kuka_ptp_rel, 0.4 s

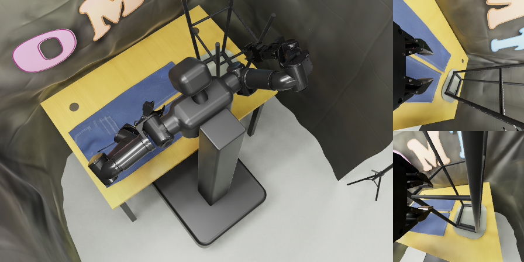R joints 133 -14 -87 -141 177 42 -6, 148 -405 455, 66 28 -69, -73 8 -67, 45. L joints -1 79 -60 -137 38 0 6, 259 82 261, 45 -78 -43, -87 -50 0, 55. Camera -658 515 2400, 29 -22 -93, -60 -80 0

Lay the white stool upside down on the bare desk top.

R: PTP_REL {A1 -3.73, A2 2.94, A3 0.45, A4 5.52, A5 -1.47, A6 8.00, A7 -5.43}
R: GRIP(45.6)
L: GRIP(55.7)
